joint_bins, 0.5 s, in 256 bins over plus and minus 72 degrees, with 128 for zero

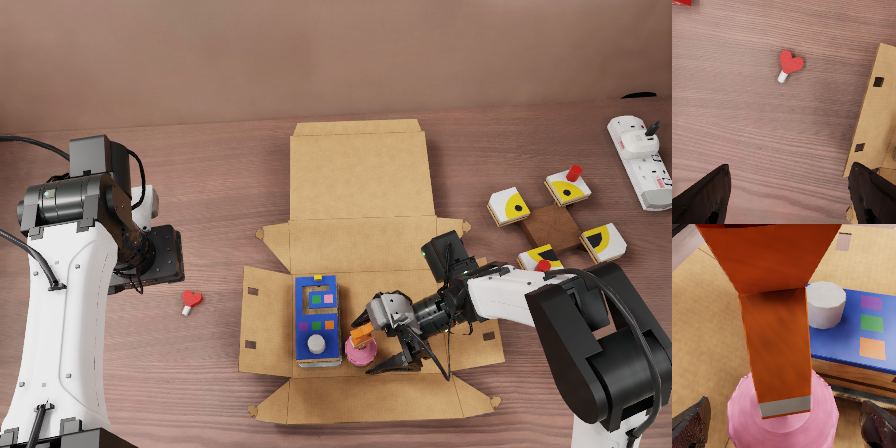R joints 20 116 55 -19 -63 -77, 263 8 44, -23 86 -45, 97 24 -3, 71. L joints 6 94 91 -78 0 0, 327 298 213, 16 3 -99, 15 -99 0, 60. Camera 10 55 898, 49 -1 -87, -4 -100 -1

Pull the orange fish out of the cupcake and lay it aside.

129 119 132 118 128 130 189 128 128 128 128 128 128 159
